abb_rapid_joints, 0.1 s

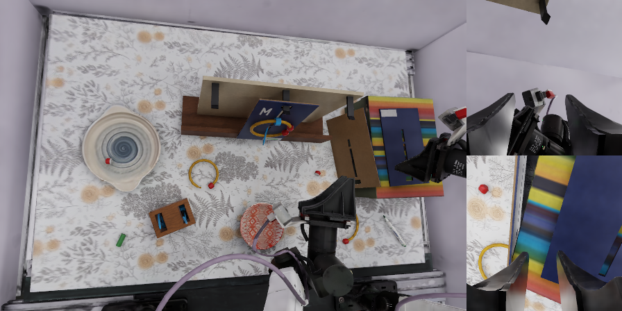R joints -12 102 91 -61 -26 -24, 370 -322 163, 36 37 -86, 32 -91 -25, 25. L joints -68 122 62 72 -63 -99, 323 -115 213, 99 -6 11, -8 35 93, 45. Camera 315 218 702, 12 -19 -97, -1 -98 19
T_ROB_R: MoveAbsJ [-12.4,102.3,90.7,-61.2,-25.9,-23.7], vmax, fine, tool0;
T_ROB_R: g_MoveTo 24.6;
T_ROB_L: MoveAbsJ [-67.6,121.8,62.4,72.3,-63.1,-98.5], vmax, fine, tool0;
T_ROB_L: g_MoveTo 45.1;

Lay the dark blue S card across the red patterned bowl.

T_ROB_R: MoveAbsJ [-9.2,108.0,97.9,-58.4,-23.6,-14.7], vmax, fine, tool0;
T_ROB_R: g_MoveTo 19.6;
T_ROB_L: MoveAbsJ [-67.5,121.7,62.4,73.2,-62.7,-98.2], vmax, fine, tool0;
T_ROB_L: g_MoveTo 46.1;
